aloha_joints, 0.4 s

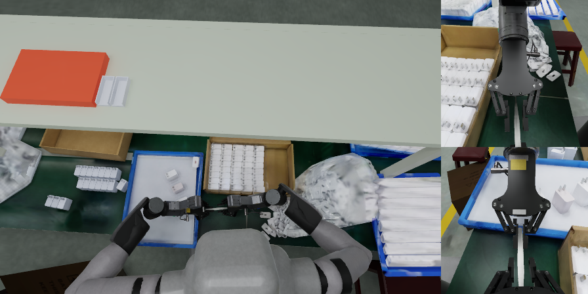R joints 5 41 -42 -109 10 15 47, 261 30 90, 0 84 -55, 100 0 0, 20. L joints -1 58 38 -109 -18 5 -50, 260 72 86, 0 -81 -59, -100 0 0, 7. Camera 79 30 1228, 38 -2 -93, -9 -100 -1
[-0.019, 1.006, 0.662, -1.903, -0.309, 0.088, -0.872, 0.11, 0.082, 0.722, -0.731, -1.902, 0.168, 0.269, 0.825, 0.29]

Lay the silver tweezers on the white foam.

[-0.017, 1.006, 0.662, -1.906, -0.308, 0.089, -0.869, 0.00, 0.076, 0.744, -0.717, -1.918, 0.184, 0.271, 0.831, 0.33]
